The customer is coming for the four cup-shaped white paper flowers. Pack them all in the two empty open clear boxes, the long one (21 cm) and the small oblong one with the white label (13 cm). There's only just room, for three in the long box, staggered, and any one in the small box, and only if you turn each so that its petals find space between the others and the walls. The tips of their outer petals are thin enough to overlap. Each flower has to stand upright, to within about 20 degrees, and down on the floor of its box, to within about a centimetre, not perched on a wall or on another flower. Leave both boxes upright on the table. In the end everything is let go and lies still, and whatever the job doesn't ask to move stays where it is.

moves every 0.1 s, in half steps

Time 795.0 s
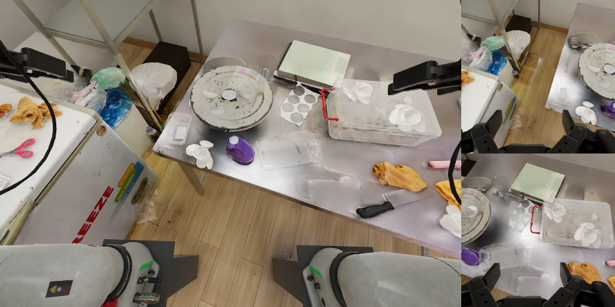C564 R592580322501588547600500498089e573537172 L414575328502586551600500497089e425537176

L520524500498496496500
L538546500497492494500
L538546500497490494500
L552556502494480485486
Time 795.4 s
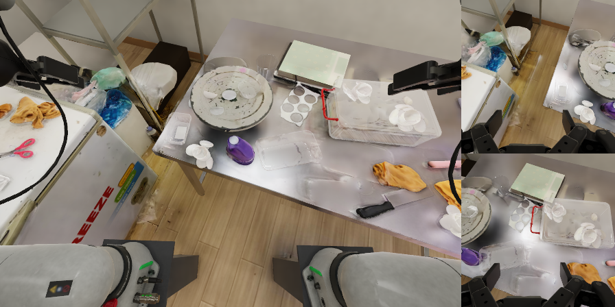C564 R592580322501588547600500498089e573537172 L417581327501587549600498501089e425537176

L560560503491472477486
L550548506492476479487
L549554508489470477500
L553558508487464472500
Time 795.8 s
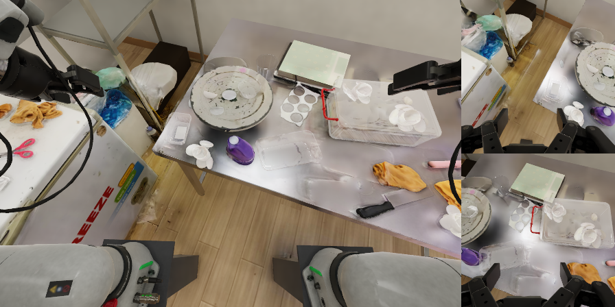C564 R592580322501588547600500498089e573537172 L424588327504590544598488514075e427535178

L562566507483458470500
L564572507481456470500
L564576507481454470500
L564576507481452472500
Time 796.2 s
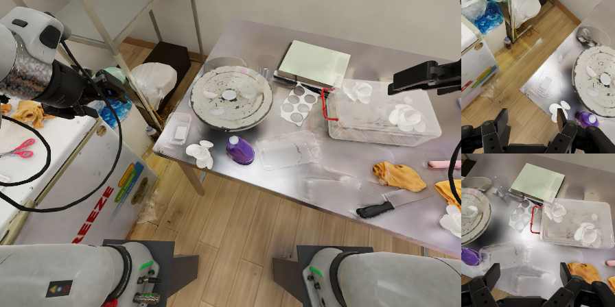C564 R592580322501588547600500498089e573537172 L433599327509592537590477537075e428530183

L564576507479452471500
L564574506479452473500
L564574506479452473500
L564574506477452475500
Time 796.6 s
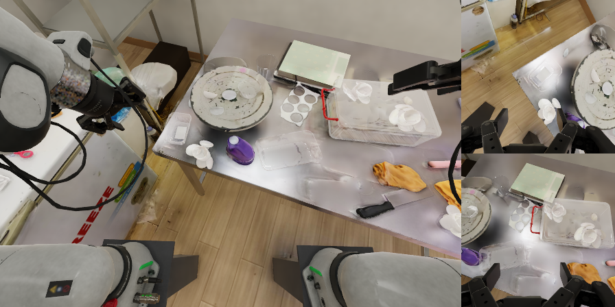C564 R592580322501588547600500498089e573537172 L442610327512595530575471560075e430524190

L566576506477452475500
L568576506477452477500
L570576506475452477500
L570576506475452477500
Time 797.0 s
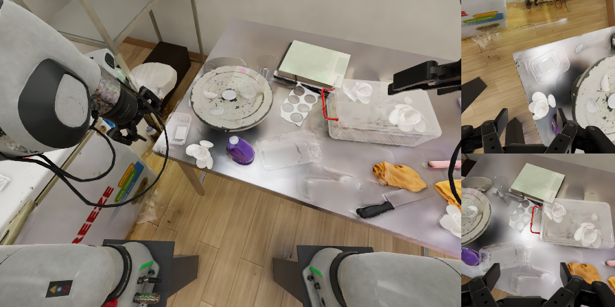C564 R592580322501588547600500498089e573537172 L450621327516596522554473579075e432518200

L572574508474450479500
L573570511472450479500e514460606
L577570511472452481500
L577570513472452483500
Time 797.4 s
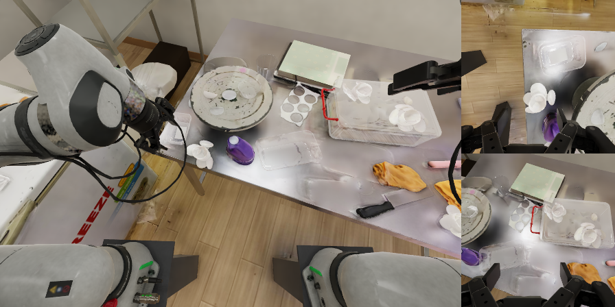C564 R592580322501588547600500498089e573537172 L460632326521597514531480593075e434513213

L571570514472450485500
L569572516470450484500
L565570516474456485500
L558564517479464487500
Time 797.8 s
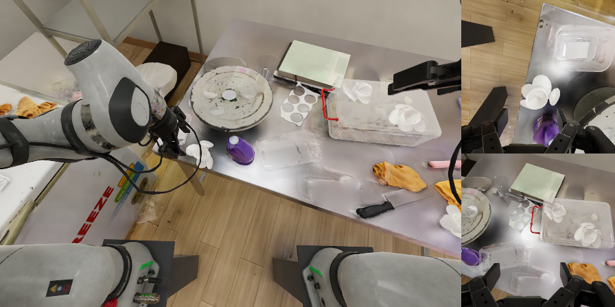C564 R592580322501588547600500498089e573537172 L468643326524597506508492599075e435509228

L550556516483472490500
L543544513487478492500
L533528512491484493500
L527522511495488495500
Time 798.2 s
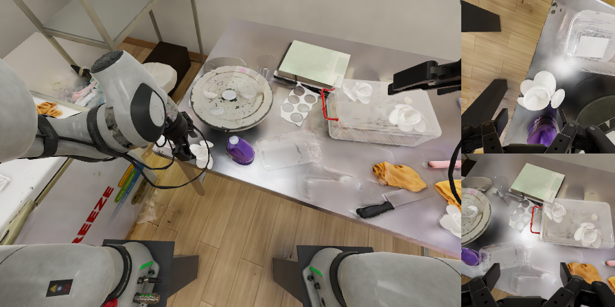C564 R592580322501588547600500498089e573537172 L473650326526597502499499600075e435509240

L521518511498492496500
L519518510498494496500
L517518508498494496500
L517518508498494496500
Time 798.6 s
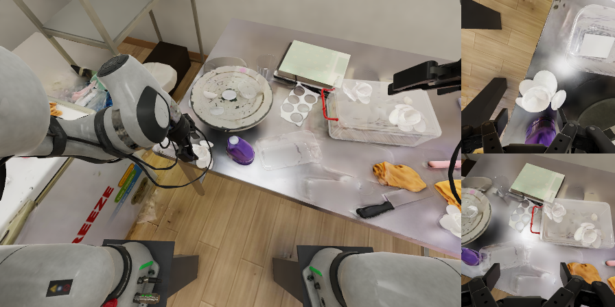C564 R592580322501588547600500498089e573537172 L474652327526596501497500600075e435509244

L519518508
L519518508
L517512508
L515508508
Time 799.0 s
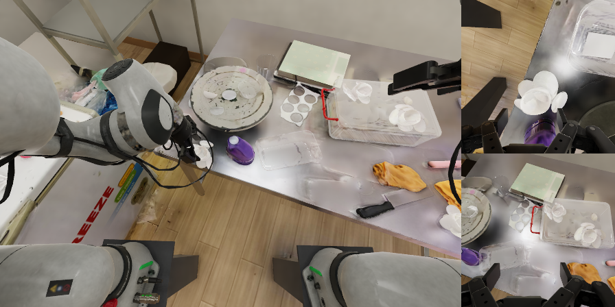C564 R592580322501588547600500498089e573537172 L475655327527596501496500600075e435509247

L513502508
L513500508
L513498506
L511498505
L511500505
L511500505
L511500505
L511500505
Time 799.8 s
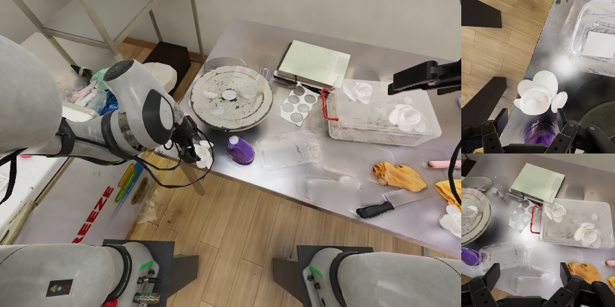C564 R592580322501588547600500498089e573537172 L476655327527596501496500600075e435509247

L511500505
L509500505
L508500503
L504500502
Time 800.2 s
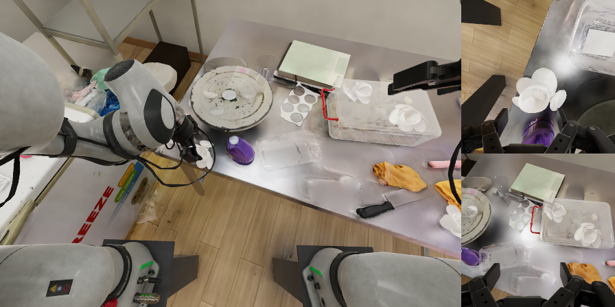C564 R592580322501588547600500498089e573537172 L477655328528596501495500600075e435509248

hold
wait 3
L500508502
L499516506
L499524506
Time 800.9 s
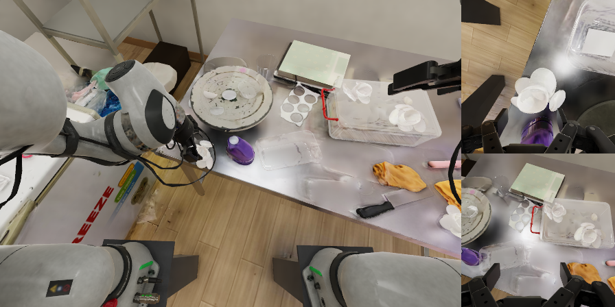C564 R592580322501588547600500498089e573537172 L477656328528596502494500600075e435510250

L500528504
L502530502
L502530500
L502530500
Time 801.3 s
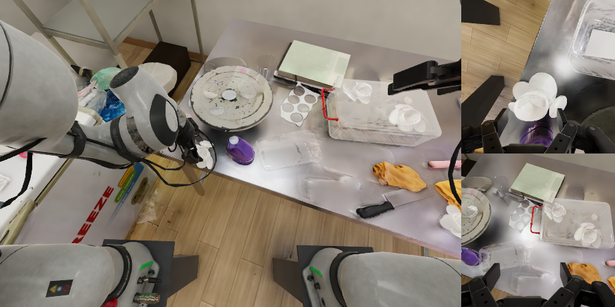C564 R592580322501588547600500498089e573537172 L476660328528596502494500600075e435511255

L502528500
L502524502
L502520502
L502514502
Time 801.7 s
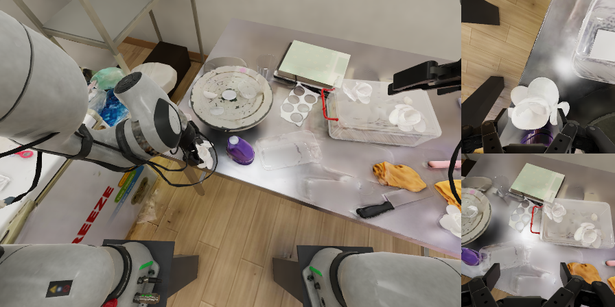C564 R592580322501588547600500498089e573537172 L476664328528596501494500600075e435512259

L502508502
L502504500502502500460
L502500500502502500460
L502498500502502500460
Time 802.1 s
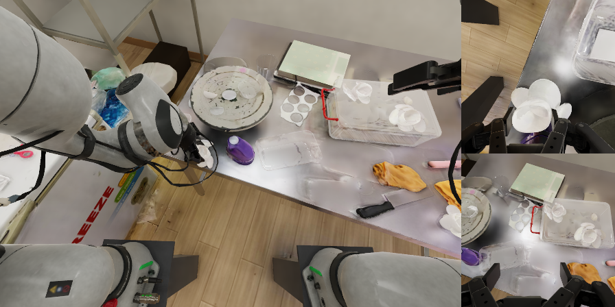C564 R592580322501588547600500498089e573537172 L477665329528596502494500600056e435512260

L502498500500502500460
L500500498500502500460
L500500498500500500460
L500500498500500500460
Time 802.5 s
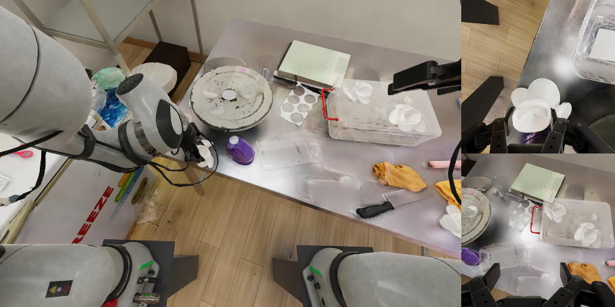C564 R592580322501588547600500498089e573537172 L477665329528596502494500600055e435512260

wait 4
L498470498
L498440498
L498398498500506500490
L493362495502508502490
L478338499502512504490
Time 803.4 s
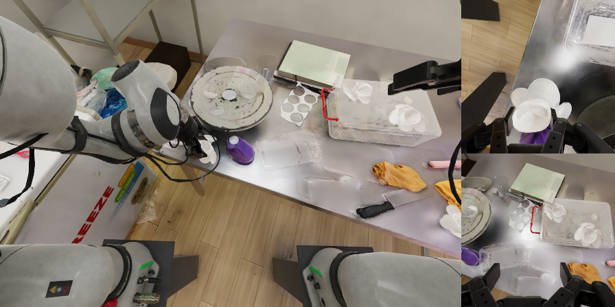C564 R592580322501588547600500498089e573537172 L480654330531595500498500600055e435510251

L464332502503514508490
L437366519501512510490
L419404535501510510490
L414442542499508510490
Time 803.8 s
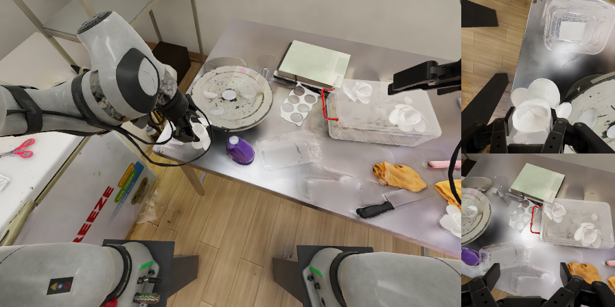C564 R592580322501588547600500498089e573537172 L476635334530595501505498600055e435509235

L413478552497510508490
L413502558495514507490
L414518560495514505490
L416532565493514505490
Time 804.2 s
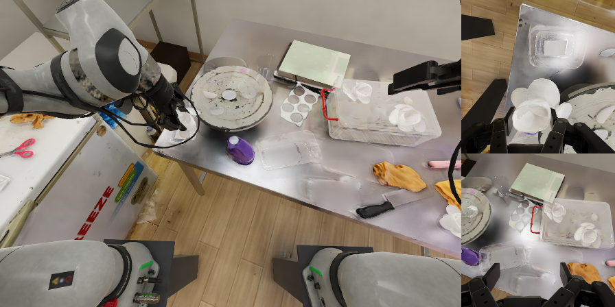C564 R592580322501588547600500498089e573537172 L466633342529596501509497600055e433509240

L418538567493516505490
L422540567493516505490
L430546560495514505490
L440548549495512505490
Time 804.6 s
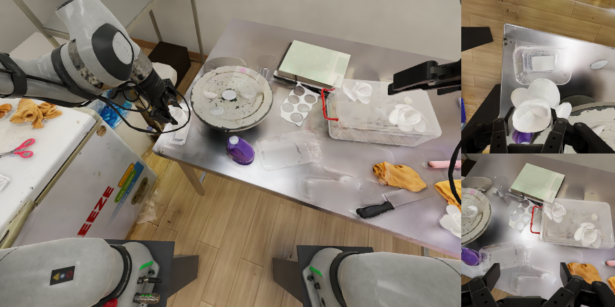C564 R592580322501588547600500498089e573537172 L458639351530596498515498599055e430510253

L447546538495510505490
L454540529497508506490
L459528521497508506490
L464522514499506506490
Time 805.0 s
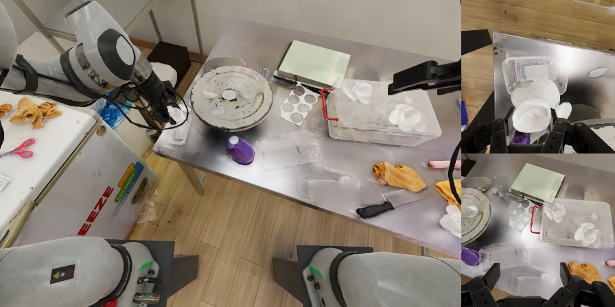C564 R592580322501588547600500498089e573537172 L455645354530595496517499598055e428512261

L467520508499506506490
L469520504499504508490
L469520504499504508490
L470520502499504508490
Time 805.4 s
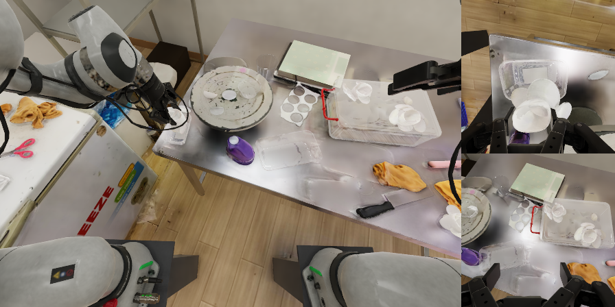C564 R592580322501588547600500498089e573537172 L455648355530595496518499598055e427512264

L470522502499504508490
L471518503499504506490
L472512501499504506490
L472506501499504506490
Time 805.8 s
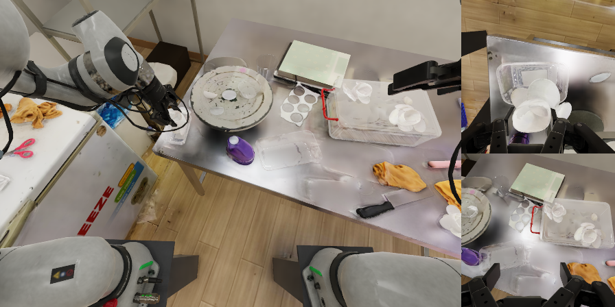C564 R592580322501588547600500498089e573537172 L454650355530595496518499598055e427513266

L472502501499504506490
L472500501499504506490
L472500501499504506490
L472500501499504506490
L472500501499504506490
L476500501499504506490
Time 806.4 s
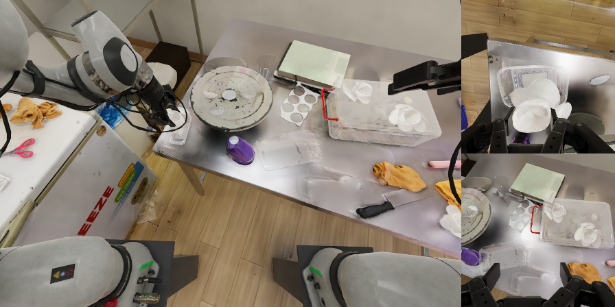C564 R592580322501588547600500498089e573537172 L452650356528596496519499598055e426513266

L484500500
L494500499
hold
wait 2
L498502496
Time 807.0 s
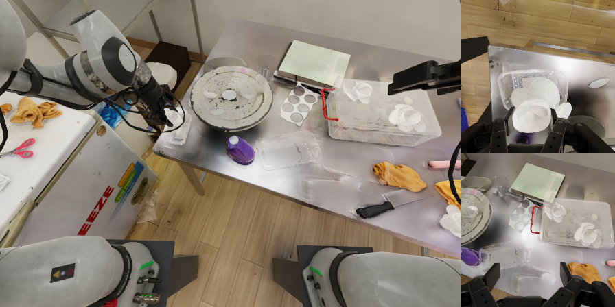C564 R592580322501588547600500498089e573537172 L451650356527596496520499598055e426513266

L499506494
L499512494
L498518496
L498524496
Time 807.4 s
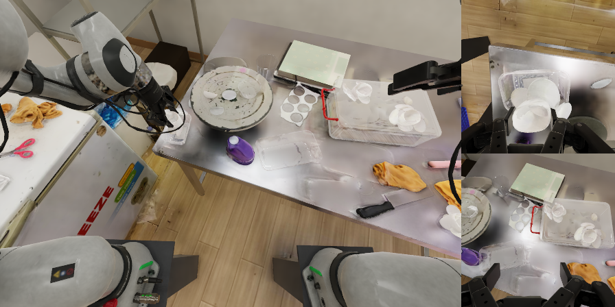C564 R592580322501588547600500498089e573537172 L451652355527596495520499598055e426513267

L498528498
L498528500
L498530500
L498528500
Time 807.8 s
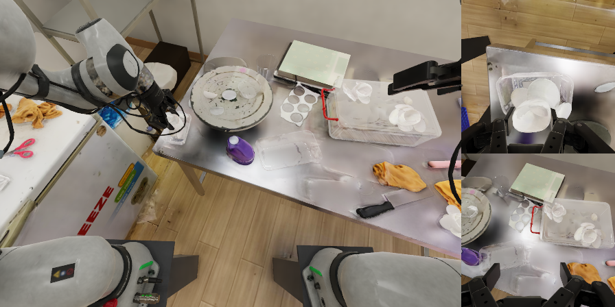C564 R592580322501588547600500498089e573537172 L451655355527596494520500598055e425515269

L500528500
L500528500
L500528500
L504524500
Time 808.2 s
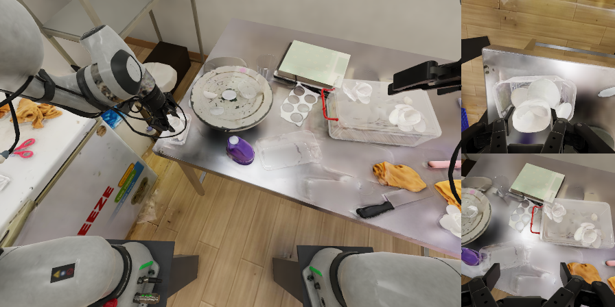C564 R592580322501588547600500498089e573537172 L450659355527596494520500598055e425516272

L508520499
L510516499
L514514500
L514512500
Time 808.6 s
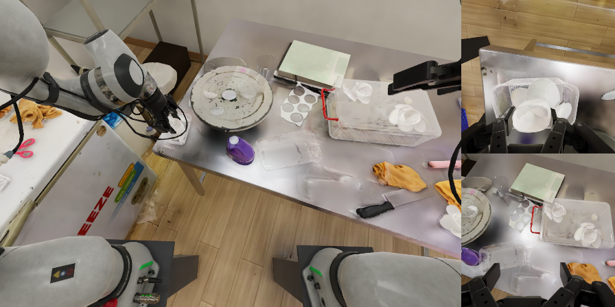C564 R592580322501588547600500498089e573537172 L451662355527596494520500598055e424517274

L514512500
L512512499
L510514499
L508512499
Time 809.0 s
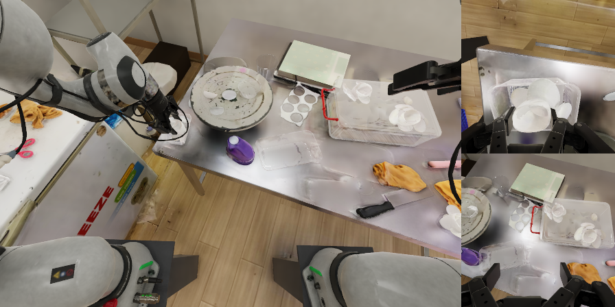C564 R592580322501588547600500498089e573537172 L451663355527596494520500598055e424517275

L508510499
L508506499502502500514
L510506499502502500509
L510504499502502500509
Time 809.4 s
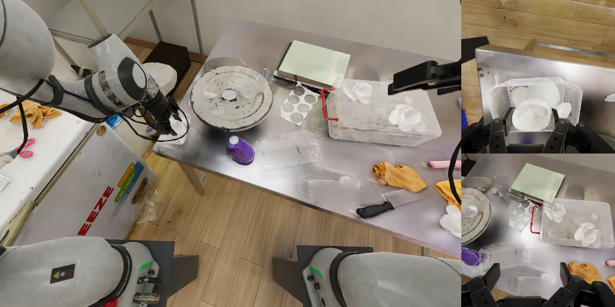C564 R592580322501588547600500498089e573537172 L451664355527596494520500598062e424517276

L508502501
L508502501
L508502501
L508502501
L508502501
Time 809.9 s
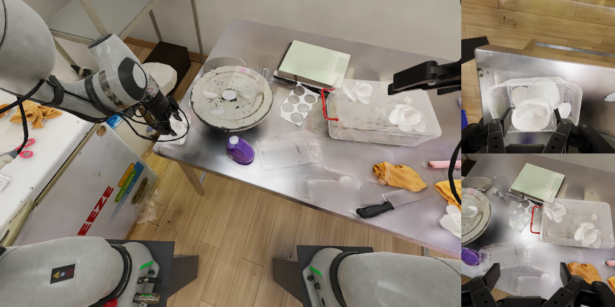C564 R592580322501588547600500498089e573537172 L451664355527596494521500598064e424517276

L508502501
L506502499
hold
hold
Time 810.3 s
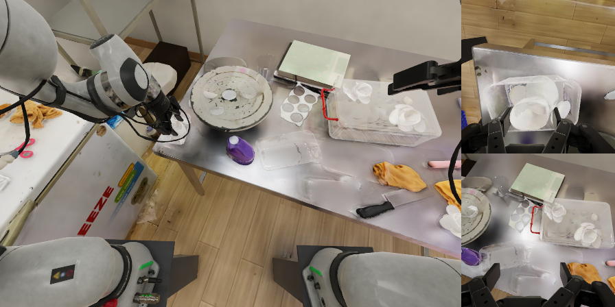C564 R592580322501588547600500498089e573537172 L452664355527596495521499598064e425517276

L500480498
L500458498
L500424498500498500526
L501392494498498500526
L497372490498498500524
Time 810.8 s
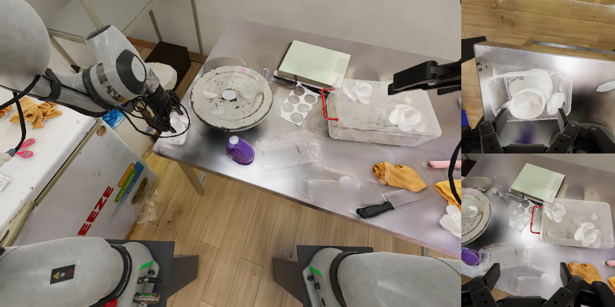C564 R592580322501588547600500498089e573537172 L453657357528596495523499597084e425516272

L493364487498496502511
L490376485498494502500
L488390482498494504500
L486426482498494504500
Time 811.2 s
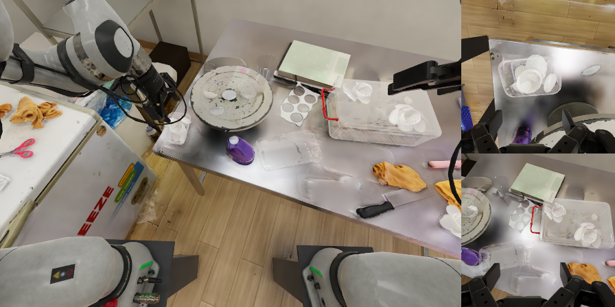C564 R592580322501588547600500498089e573537172 L454641357528596495523498597089e427512262

L486456484498494504500
L486478484496494504500
L486488484496494502500
L486490484496494502500
